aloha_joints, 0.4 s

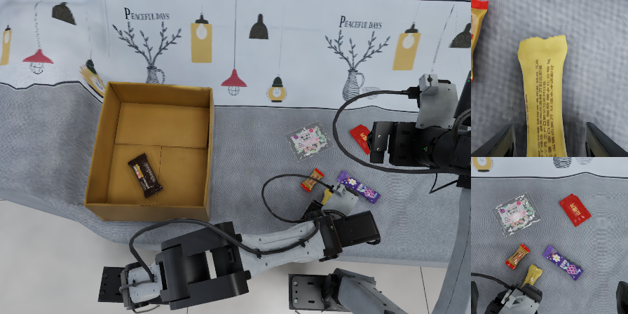R joints -13 76 99 -84 -6 -12, 275 -276 306, 49 0 -87, 0 -100 0, 98. L joints -74 122 85 -31 -20 -40, 186 -213 23, 42 -24 -87, -50 -87 0, 49. Camera 52 8 806, 34 1 -94, 4 -100 0
[-1.295, 2.124, 1.481, -0.544, -0.351, -0.700, 0.50, -0.226, 1.334, 1.721, -1.460, -0.104, -0.201, 1.00]

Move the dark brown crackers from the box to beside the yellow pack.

[-1.350, 1.952, 1.461, -0.741, -0.369, -0.739, 0.52, -0.226, 1.334, 1.721, -1.460, -0.104, -0.201, 1.00]
